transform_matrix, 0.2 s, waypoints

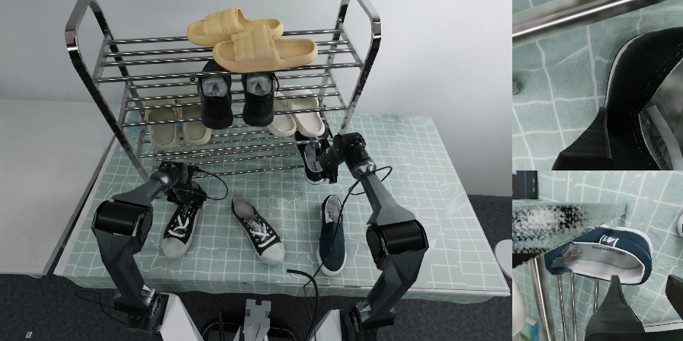R 426 -199 175, 32 8 -94, -92 -22 -33, 48. L 339 245 35, 6 -2 -100, -11 -99 2, 74. Camera -113 10 907, 57 1 -82, 5 -100 3
right matrix: 0.233 -0.917 0.323 0.426 -0.972 -0.219 0.082 -0.199 -0.004 -0.333 -0.943 0.175; gripper: 0.048
left matrix: 0.992 -0.110 0.055 0.339 -0.109 -0.994 -0.022 0.245 0.058 0.016 -0.998 0.035; gripper: 0.074

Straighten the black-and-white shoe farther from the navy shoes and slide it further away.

right matrix: 0.233 -0.917 0.323 0.426 -0.972 -0.219 0.081 -0.199 -0.003 -0.333 -0.943 0.175
left matrix: 0.992 -0.112 0.066 0.343 -0.111 -0.994 -0.014 0.249 0.067 0.007 -0.998 0.032; gripper: 0.092
